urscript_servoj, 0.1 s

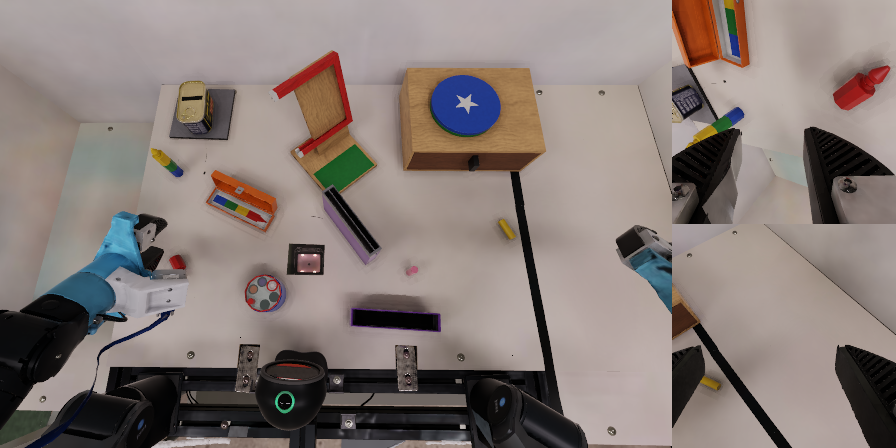R joints -31 40 -42 -9 47 12, 195 -433 226, 59 -48 -65, -62 -78 0, 92. L joints -9 56 -24 16 25 89, 258 281 88, 62 3 -79, -75 31 -58, 42. Camera 142 -26 585, 28 1 -96, 0 -100 -1
servoj([-0.5475, 0.7056, -0.7381, -0.1510, 0.8214, 0.2107]) # right
rq_move(4) # right
servoj([-0.1614, 0.9851, -0.4176, 0.2717, 0.4451, 1.5475]) # left
rq_move(141) # left

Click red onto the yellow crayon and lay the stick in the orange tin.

rq_move(2) # right
servoj([-0.3156, 1.0574, -0.4996, 0.3735, 0.6867, 1.7269]) # left
rq_move(139) # left
